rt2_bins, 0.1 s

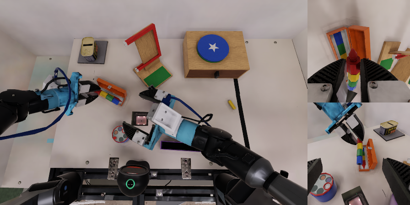R 241 34 160, 41 85 -34, 90 -43 0, 92. L 335 207 72, 45 -46 -77, 64 -44 63, 20. Camera 142 -26 585, 28 1 -96, 0 -100 -1

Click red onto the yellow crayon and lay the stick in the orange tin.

0 128 128 128 128 128 128 2 130 127 124 125 130 130 235
